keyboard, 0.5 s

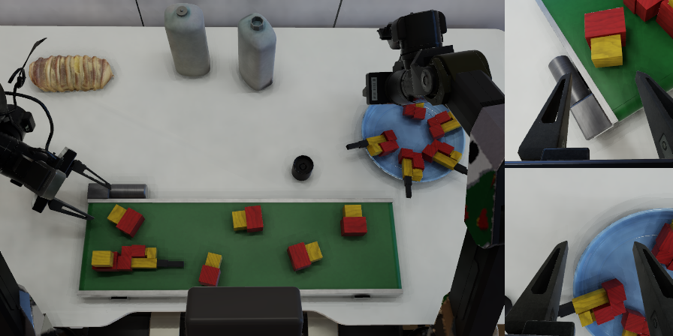R 250 780 441, -11 90 41, 99 7 10, 54. L -246 791 240, 77 56 -30, -48 21 -85, 55. Camera 865, 2 94 35, 100 -2 0

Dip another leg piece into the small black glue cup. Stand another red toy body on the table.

R> d42 r1 w2 k1 e8 l1
